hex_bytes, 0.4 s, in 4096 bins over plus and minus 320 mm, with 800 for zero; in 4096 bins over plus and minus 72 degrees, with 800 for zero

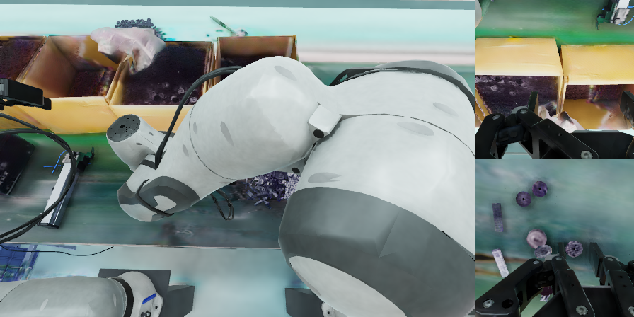R -222 695 254, -1 100 0, -99 -1 -10, 31. L -406 333 291, 1 89 46, -100 1 0, 88. Camera 713, 0 89 47, 100 0 0

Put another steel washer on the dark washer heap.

8047FF828800800800A7E800800800800800800000
